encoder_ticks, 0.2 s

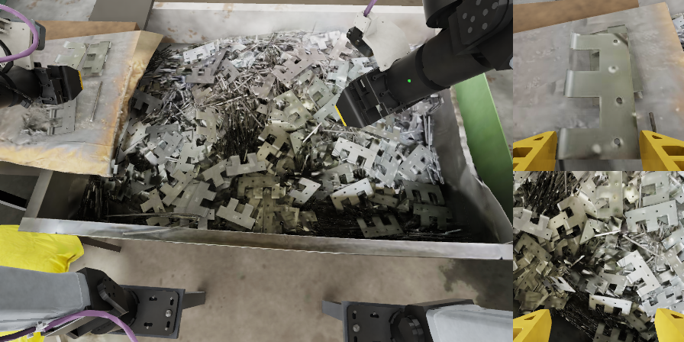R joints 11 89 81 -62 -14 -22, 335 -146 290, 28 30 -91, 58 -81 -8, 65. L joints 30 93 61 -12 23 24, 406 417 243, 76 0 -65, -3 -100 -4, 51. Camera 53 -3 661, 38 5 -92, 7 -100 -3
2171,3066,2973,1347,1894,1803,65,2394,3110,2738,1911,2305,2321,51

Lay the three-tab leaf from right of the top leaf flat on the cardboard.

2166,3053,2978,1401,1915,1802,66,2441,3206,2808,1995,2194,2226,40
